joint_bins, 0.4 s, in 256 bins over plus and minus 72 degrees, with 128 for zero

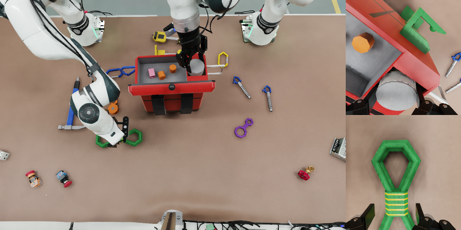R joints 6 41 19 -95 -18 133 -60, 627 -264 52, -1 0 -100, 100 6 -1, 70. L joints -38 5 -19 -107 24 109 71, 402 103 331, 26 23 -94, -69 73 -2, 67. Camera 863 31 1039, -33 -2 -94, -1 100 -2

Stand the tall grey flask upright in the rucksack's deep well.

128 128 128 128 128 128 128 198 128 128 128 128 128 128 128 217
